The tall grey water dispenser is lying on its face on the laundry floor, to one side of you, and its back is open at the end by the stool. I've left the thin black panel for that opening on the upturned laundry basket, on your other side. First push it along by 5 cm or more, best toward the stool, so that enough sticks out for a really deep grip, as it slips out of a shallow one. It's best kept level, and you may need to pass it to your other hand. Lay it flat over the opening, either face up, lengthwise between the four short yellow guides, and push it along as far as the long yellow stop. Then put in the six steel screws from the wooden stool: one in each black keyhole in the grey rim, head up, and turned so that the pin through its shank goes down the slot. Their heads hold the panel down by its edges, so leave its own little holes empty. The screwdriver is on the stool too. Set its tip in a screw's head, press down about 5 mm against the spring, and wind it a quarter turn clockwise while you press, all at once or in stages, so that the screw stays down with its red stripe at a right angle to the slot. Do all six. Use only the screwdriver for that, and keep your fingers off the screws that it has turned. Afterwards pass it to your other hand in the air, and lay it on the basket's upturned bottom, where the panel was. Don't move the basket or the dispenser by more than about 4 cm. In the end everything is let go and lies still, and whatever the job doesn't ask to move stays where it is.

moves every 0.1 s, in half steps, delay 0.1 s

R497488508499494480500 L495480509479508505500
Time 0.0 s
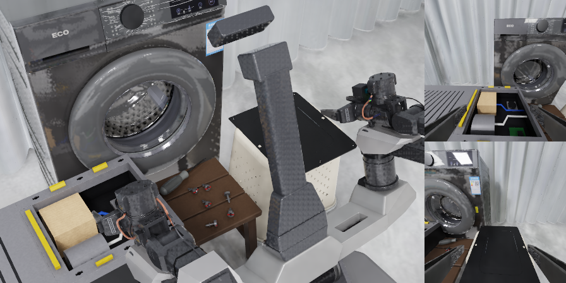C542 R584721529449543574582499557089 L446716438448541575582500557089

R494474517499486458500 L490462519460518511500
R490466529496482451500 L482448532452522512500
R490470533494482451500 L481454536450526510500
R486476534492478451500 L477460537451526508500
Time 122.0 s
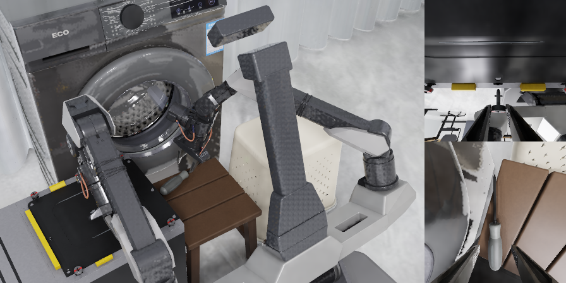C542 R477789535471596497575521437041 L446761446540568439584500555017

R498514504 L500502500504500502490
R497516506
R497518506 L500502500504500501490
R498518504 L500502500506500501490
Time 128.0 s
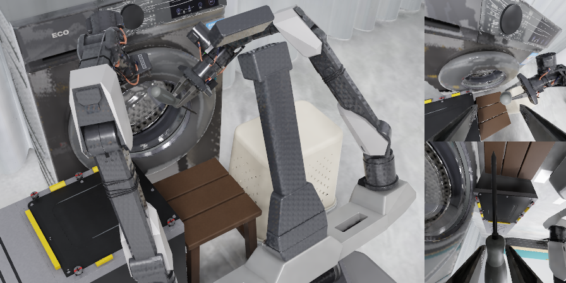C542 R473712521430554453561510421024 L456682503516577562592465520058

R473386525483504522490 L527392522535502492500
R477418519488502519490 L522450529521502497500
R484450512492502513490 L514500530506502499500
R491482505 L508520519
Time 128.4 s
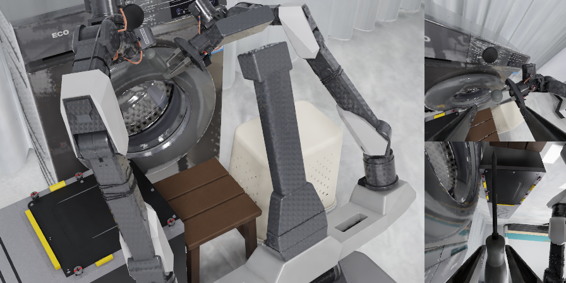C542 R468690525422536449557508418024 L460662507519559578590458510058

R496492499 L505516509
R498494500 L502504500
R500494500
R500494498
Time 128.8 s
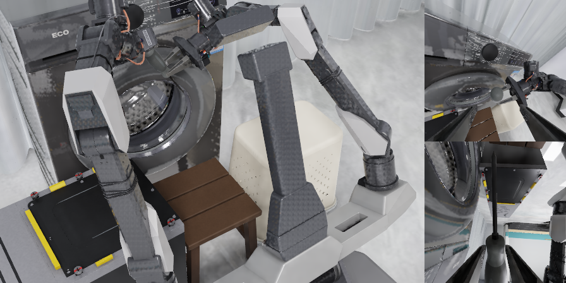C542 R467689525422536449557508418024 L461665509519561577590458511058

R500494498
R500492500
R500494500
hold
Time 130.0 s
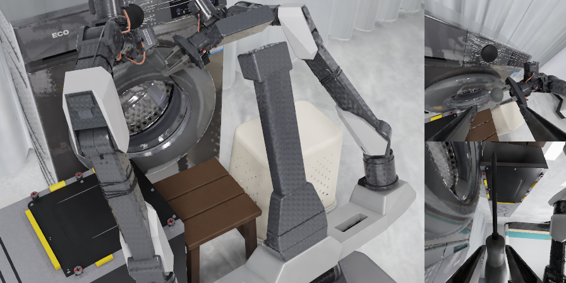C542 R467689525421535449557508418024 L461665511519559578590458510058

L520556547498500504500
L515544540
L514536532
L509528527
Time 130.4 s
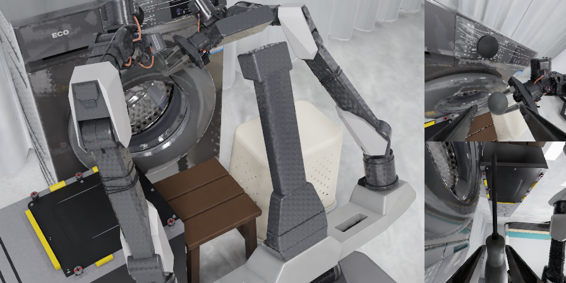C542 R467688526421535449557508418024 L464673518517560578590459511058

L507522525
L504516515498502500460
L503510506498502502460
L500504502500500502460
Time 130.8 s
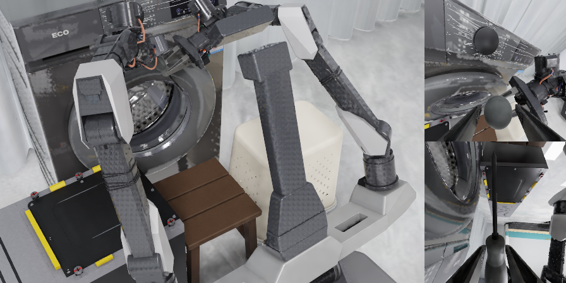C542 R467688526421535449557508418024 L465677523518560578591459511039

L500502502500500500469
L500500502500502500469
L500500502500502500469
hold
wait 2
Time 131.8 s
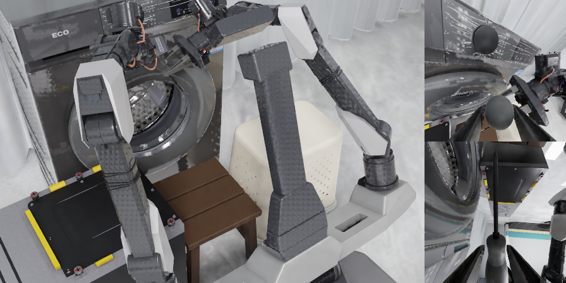C542 R467688526421535449556509418036 L465678523519561577591459510033

R500502500500500498505 L498496502
L496492499
R500506498 L498494500
R500504498 L498494500
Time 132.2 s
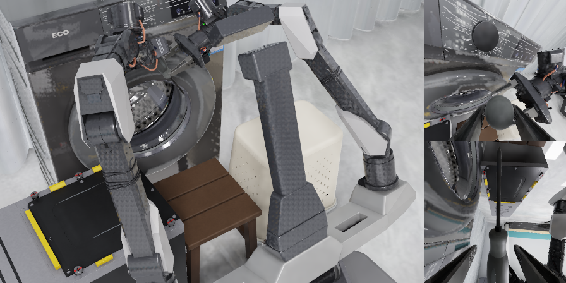C542 R467687526421535450556509418050 L465679523519561577591459510033

R511496507 L498496500
R524490515
R552476535
R578462554
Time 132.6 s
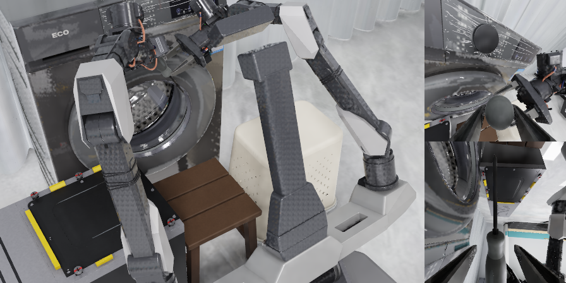C542 R469688526422535449557508418050 L465678523518561577591459510033

R567478541525492513500 L482510496496492501490
R544502518549482528500 L465522493492484503490
R514530488556474531500 L433540485485468504490
R497544475557472529500 L412556479479456503490
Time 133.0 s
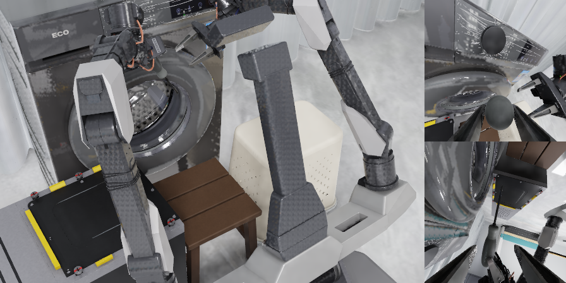C542 R480685532422536449562535429050 L461680522512563577590460519033

R487546472559472530500 L400562475475450505490
R482546467558472532500 L400562475473450507490
R482548467558472532500 L404564476473448507490
R482550467557472529500 L406564478473446507490
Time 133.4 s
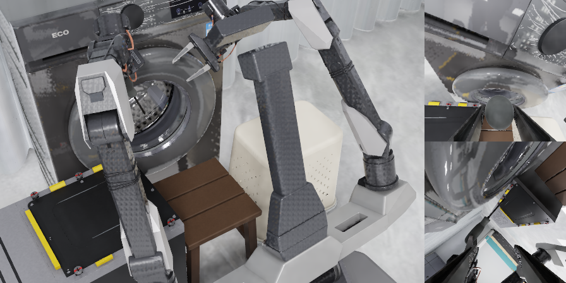C542 R477694528423540451559573466050 L442691517484574565578469555033

R483550472557470529500 L410562478471446506490
R483550474559468530500 L412560481471448504490
R485556478559470528500 L413562483473448505490
R487556478557468527500 L411564483471446506490
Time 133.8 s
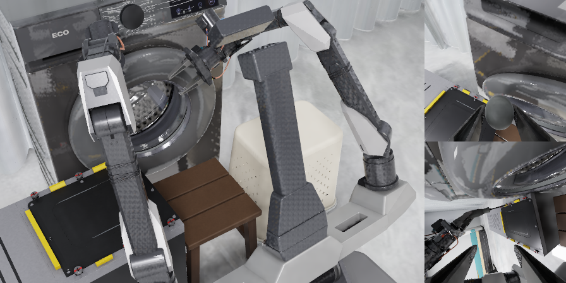C542 R474702523423543452541590515050 L424701513461583540551483584033

R491558479557466525500 L415570483473450505490
R490560481557468525500 L417576487475454505490
R491564479555466523500 L441566490484474502490
R493568477555464523500 L466552498492492501490
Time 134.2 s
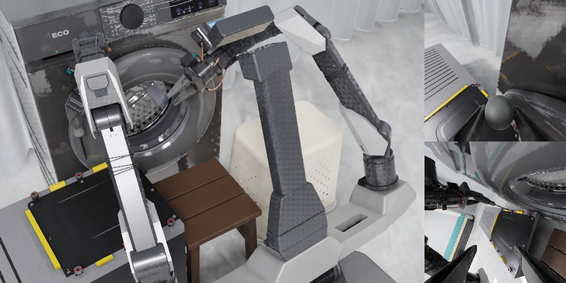C542 R472712520425547454514579559050 L409713510450586513521498598033

R493578475558462522500 L484530496
R496584471558462520500 L489520495
R494592465556460517500 L491516495
R495596463554460517500 L493514493
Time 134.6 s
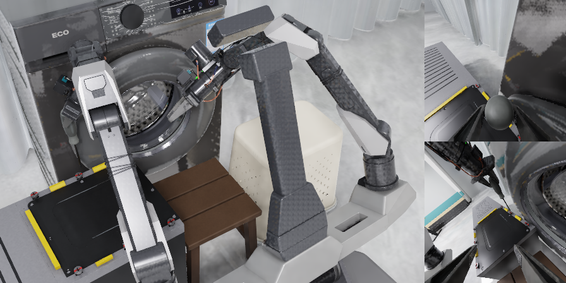C542 R470726516428554456481546587050 L405719510449586510519500598033

R497598461552460517500 L495508495
R499598460553462515500 L497504496
R500576468537472509500 L499502496
R501552474522482505500 L499502496
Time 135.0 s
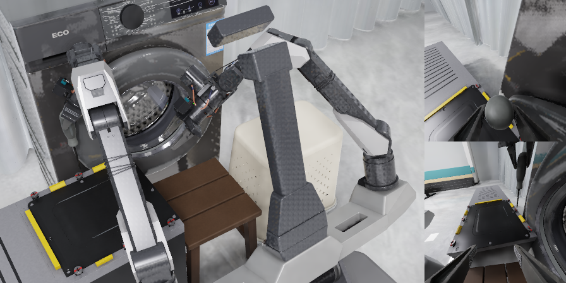C542 R469743510432561460454507588050 L405721510449586510519500598033

R499526490510492501500
R501510496
hold
R502504498
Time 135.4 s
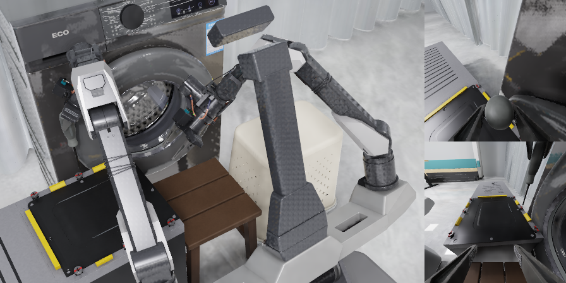C542 R469748508433563460449501586050 L405721510449586510519500598033

R502504498
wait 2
L498504498
L497508496
L495510495
L494510497
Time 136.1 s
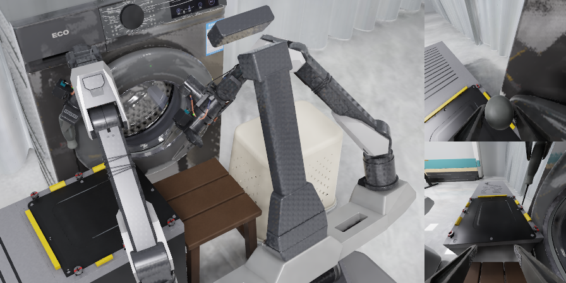C542 R469748508433563460449500586050 L404722509449586509519501598032

L494510499
L494512501
L494512501
L494512501
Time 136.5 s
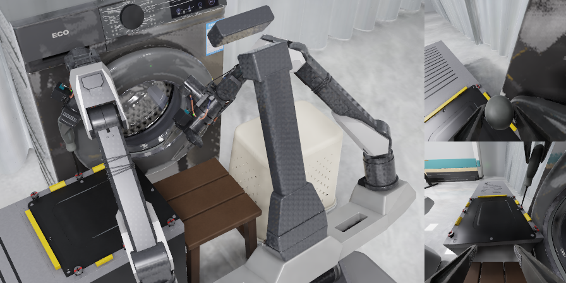C542 R469748508433563460449500586050 L403724509449586509519501598033

L498512500
L500514500
L502514500
L504514499496500499490
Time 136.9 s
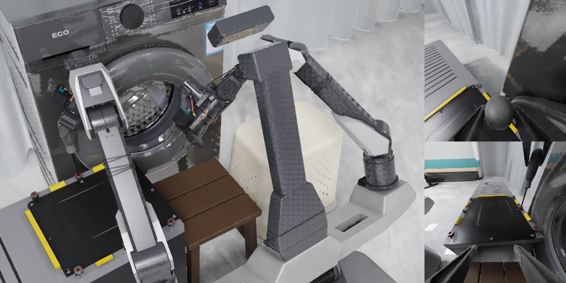C542 R469748508433563460449500586050 L403726508450586510519500598033

L504514499
L502512500
L502512498
L502512498
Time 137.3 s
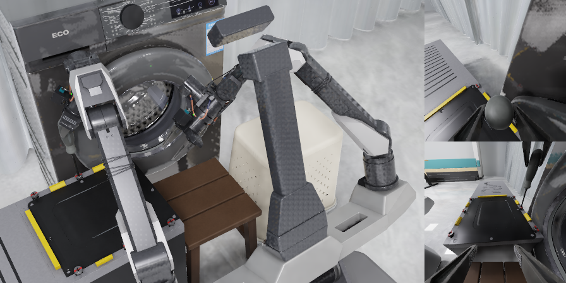C542 R469748508433563460449500586050 L403726508450586510519500598033

L504512499
L504512499
L502510498
L500508498
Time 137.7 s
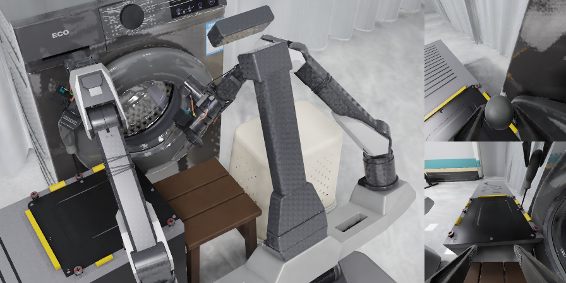C542 R469748508433563460449500586050 L403726509449586509519501598033

L502506498
L500504498
L500504498
L502504498
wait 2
L502504496498502498490
L505508495496502498490
L505508495494500497490
L505510493493500495490
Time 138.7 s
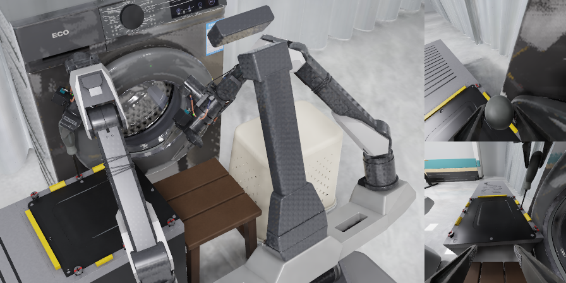C542 R469748508433563460449500586050 L403727509449586509519501598033

L505510493493508495490
L505510493495514495490
L505510491495526495490
L505510489495538495490
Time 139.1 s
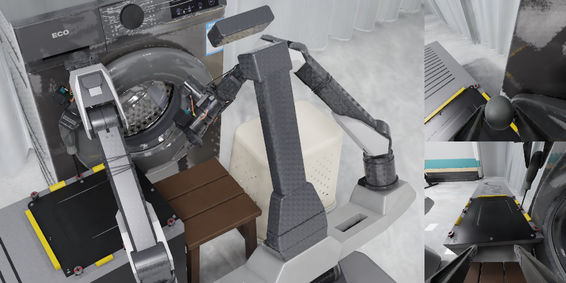C542 R469748508433563460449500586050 L403727509451586511526502596033

L506512487497548496490
L504512484497552494490
L504512484497554494490
L504514484497554494490
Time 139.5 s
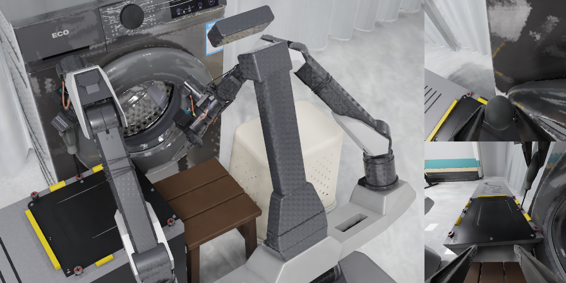C542 R469748508433563460449500586050 L404727510458587528559503581033

L504514484497552494490
L504514484497552494490
L504514486497554494490
L504514488495552493490
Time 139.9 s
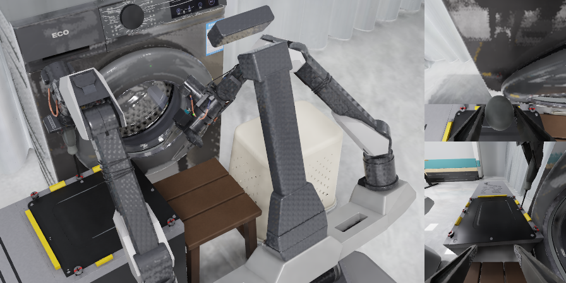C542 R469748508433563460449500586050 L404727509473587542586502551033

L504512488495552493490
L501512490497552494490
L499512492497552492490
L501512494497552494490
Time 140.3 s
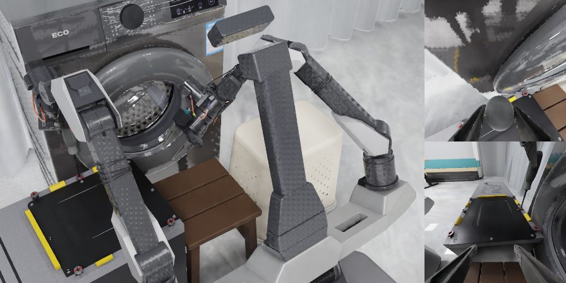C542 R469748508433563460449500586050 L405727509492587549599502512033

L501510496497552494490
L501510496497552494490
L499510496497528494490
L499510496497506494490
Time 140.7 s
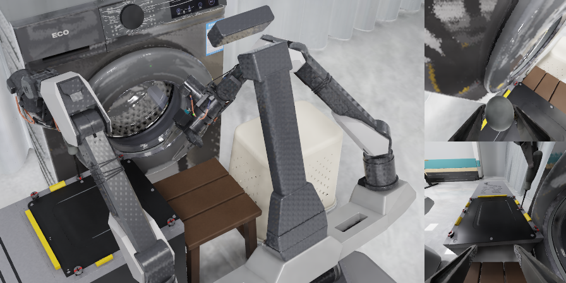C542 R469748508433563460449500586050 L404727509511587548597501475032

L502500500498500498490
L501492504502500500490
L501484504
L499476506504500501490
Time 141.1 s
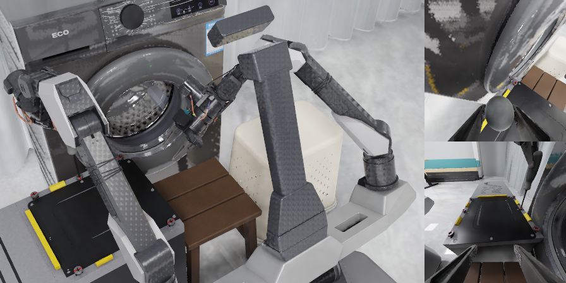C542 R469748508433563460449500586050 L404727509513587548596500474033

L499460506
L498448504506498503490
L487444494508472503490
L471440488511446505490
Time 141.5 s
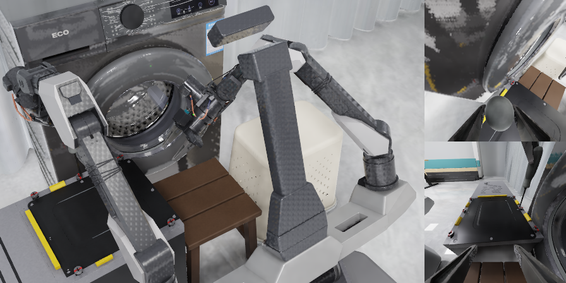C542 R469748508433563460449500586050 L404724508513588546598497478032

L466440482513440508490
L470446480513440508490
L468458480511440507490
L470462480511440507490
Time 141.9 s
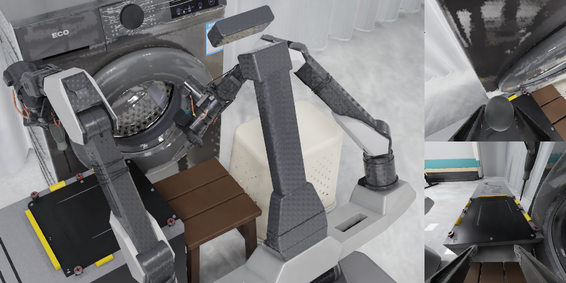C542 R469748508433563460449500586050 L398719503491586549598498522032

L470462482511440507490
L472464482511442507490
L474466485513442508490
L474468485513442508490
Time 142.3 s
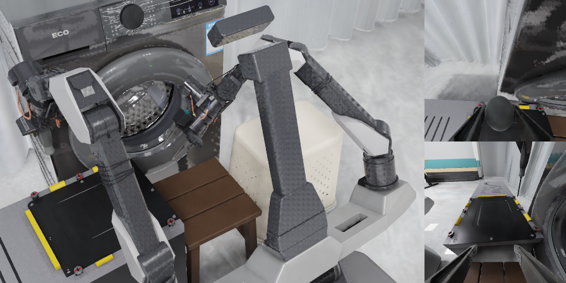C542 R469748508433563460449500586050 L392717497468585541577499563032

L472470484511442505490
L470472486511442505490
L468480484511442505490
L466486486511442505490
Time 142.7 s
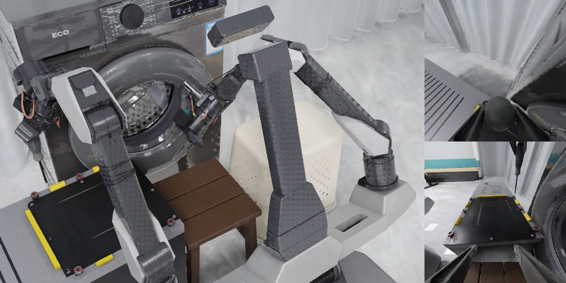C542 R469748508433563460449500586050 L386716491452584525542498591032

L469502490509462505490
L472514498507484505490
L478512501507494505490
L482504498505498505490
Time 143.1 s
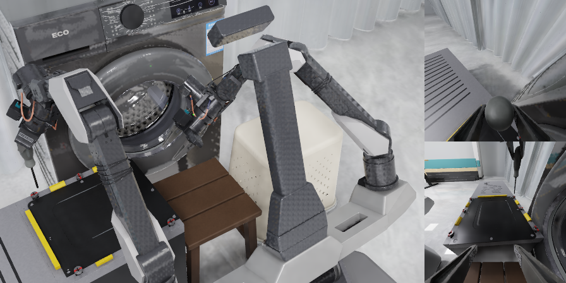C542 R469748508433563460449500586050 L382720488447583515521496598032

L487492504507500507490
L487488506507500507490
L491484509507500505490
L491480509507500505490
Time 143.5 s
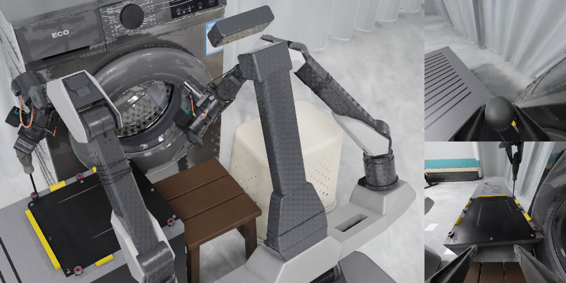C542 R469748508433563460449500586050 L381724487447583514519496598032

L491478509507500505490
L491478509507500507490
L493478509507500507490
L493476509507502505490
L495480505505500505490
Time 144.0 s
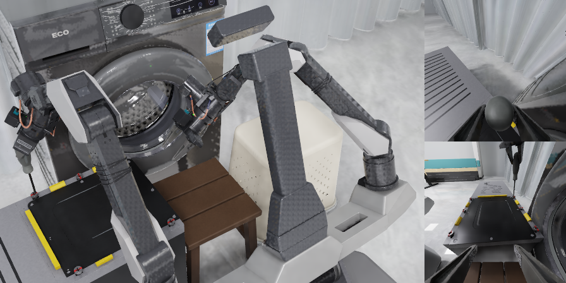C542 R469748508433563460449500586050 L380723487446583515519495598032

L496486503
L498492504
hold
hold
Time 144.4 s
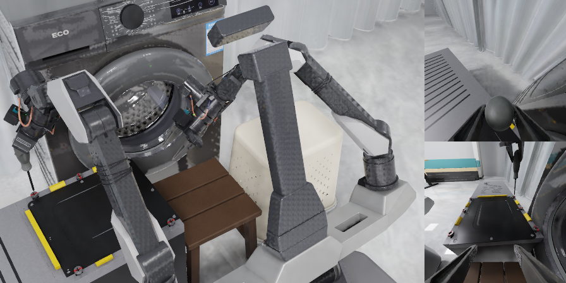C542 R469748508433563460449500586050 L380722487445582516519494598032

L496504499
L494510497
L495514495
L495518493
L495518493
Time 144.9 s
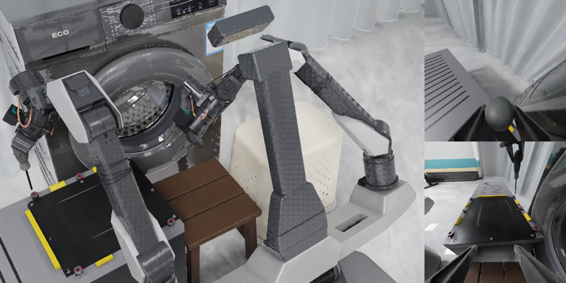C542 R469748508433563460449500586050 L379722488444581517519493598032

L495520493
L497520494
L501518496
L502520496
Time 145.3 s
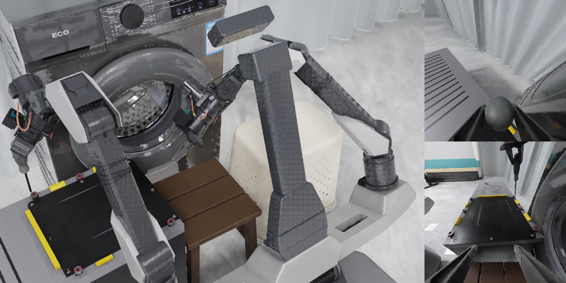C542 R469748508433563460449500586050 L378724487444581517519493598032

L505522495496502498490
L507518495497502496490
L507514495497502496490
L505512495
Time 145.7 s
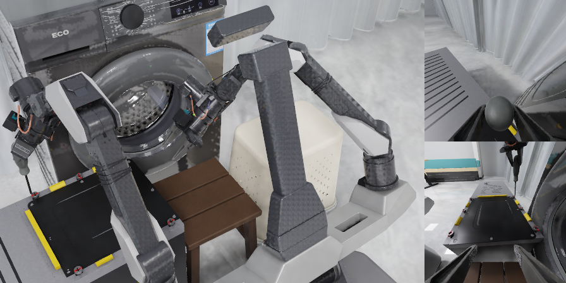C542 R469748508433563460449500586050 L378726487443581517519493598032

L505512495
L505512495
L505512495
L504510497
L504508497
L504508497
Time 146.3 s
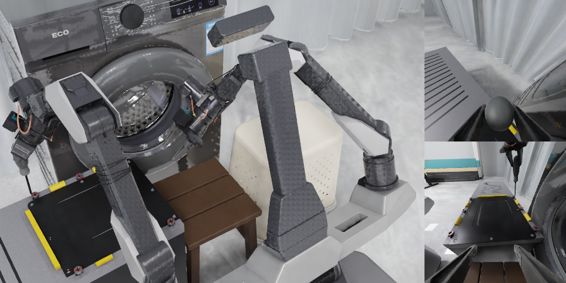C542 R469748508433563460449500586050 L378726487444581517520493598032

L504504497
L502502498
hold
hold
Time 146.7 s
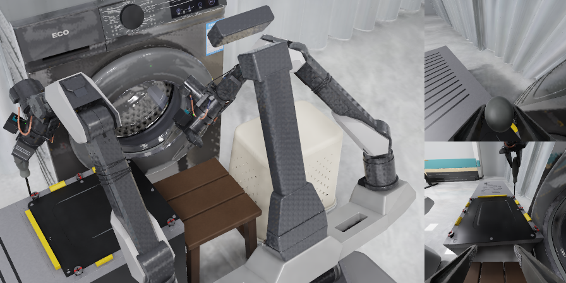C542 R469748508433563460449500586050 L378727486445582516520494598033

L499498504
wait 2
L498502500
L498506500
L498506502
L500504502
hold
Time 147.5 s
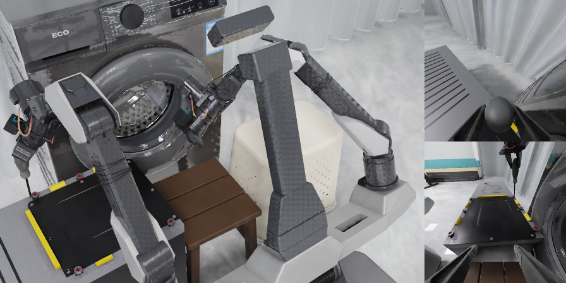C542 R469748508433563460449500586050 L378728486445582516520494598032

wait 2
L500488498
L502478498
L504470497
L502464498
L501460506502500500490
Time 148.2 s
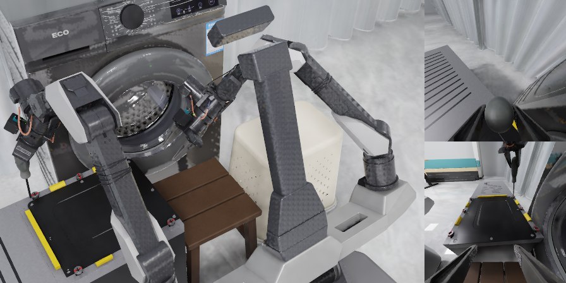C542 R469748508433563460449500586050 L379727485446583515520495598033

L502460512502500498490
L502460518503502494490
L503466523501502490490
L496482516
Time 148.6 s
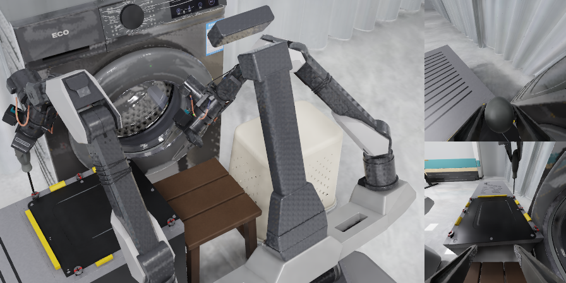C542 R469748508433563460449500586050 L381721486450586514520495598032

L491498509
L492504501
L492504503
L492504501
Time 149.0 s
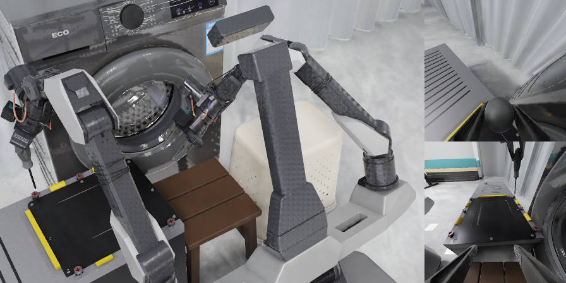C542 R469748508433563460449500586050 L381721488452587515521494598032

L492502499
L494498499
L494494501
L496494501
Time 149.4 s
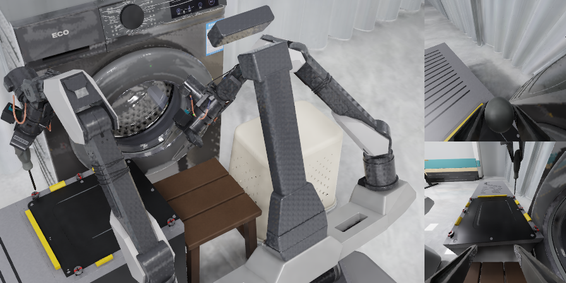C542 R469748508433563460449500586050 L380722488452587515520494598032

L496494501
L496494501
L496494501
L496494499
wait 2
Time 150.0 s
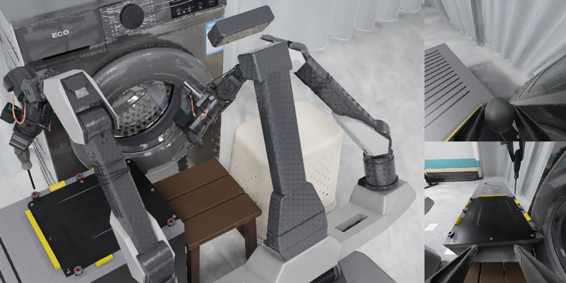C542 R469748508433563460449500586050 L380721488452586515520494598032

hold
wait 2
L502504498
L504508497500498498490
L502510496
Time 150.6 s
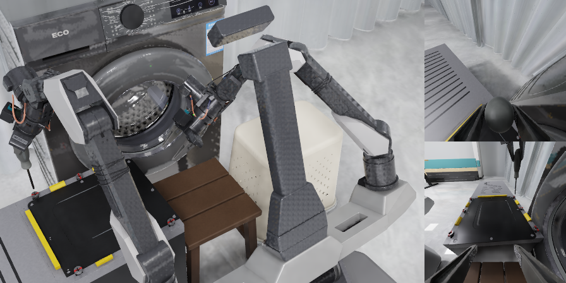C542 R469748508433563460449500586050 L380721488451586516520494598032

L498514498
L496514498
L496514498
L497514496
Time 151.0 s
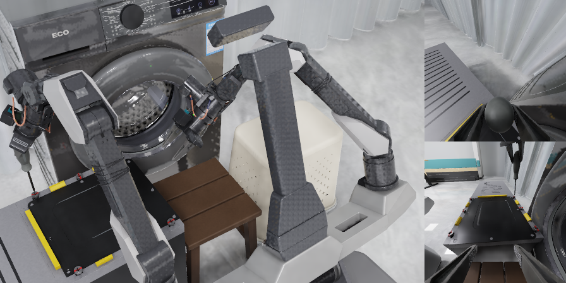C542 R469748508433563460449500586050 L380723487452586516520494598032

L496514498
L498516498
L500516500
L502518498499500496490
